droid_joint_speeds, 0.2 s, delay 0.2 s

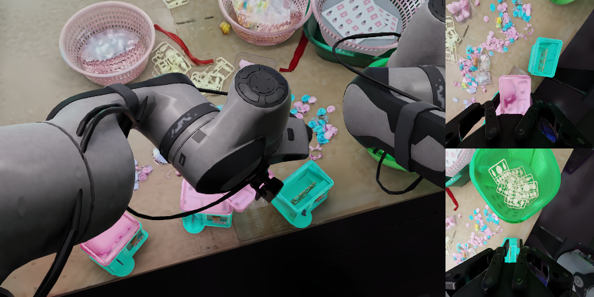R joints -18 -25 7 -159 4 133 51, 352 -375 188, -1 -1 -100, -91 -42 1, 28. L joints -12 19 -39 -123 20 136 -7, 361 -130 126, 1 1 -100, -85 -52 -2, 72. Camera 67 -2 955, 41 -12 -90, -27 -96 0

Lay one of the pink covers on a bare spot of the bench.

[0.13, 0.00, 0.15, -0.09, 0.08, 0.10, 0.18, 0.68, 0.14, -0.19, 0.02, -0.21, -0.17, 0.08, 0.04, 0.64]
